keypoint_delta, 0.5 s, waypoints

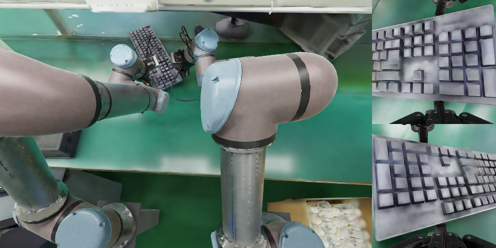R -58 739 632, -39 85 34, -20 -45 87, 0. L -204 743 562, 4 92 38, 41 33 -85, 0. Camera 768, -3 91 40, 100 3 0

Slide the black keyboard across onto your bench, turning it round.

R503498491492498497492501489 L515496479498499505495498503
